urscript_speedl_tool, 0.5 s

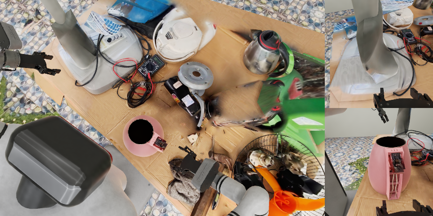R 58 867 30, -64 64 43, 56 1 83, 64. L -426 789 378, 48 83 28, 53 -2 -85, 64. Camera 960, 0 97 25, 100 0 0

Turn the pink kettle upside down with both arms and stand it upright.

speedl(in_tool([0.006, -0.003, 0.022, 0.08, -0.01, -0.06]), a=5) # right
rq_move(0) # right
speedl(in_tool([0.000, 0.000, 0.000, 0.00, 0.00, 0.00]), a=5) # left
rq_move(0) # left
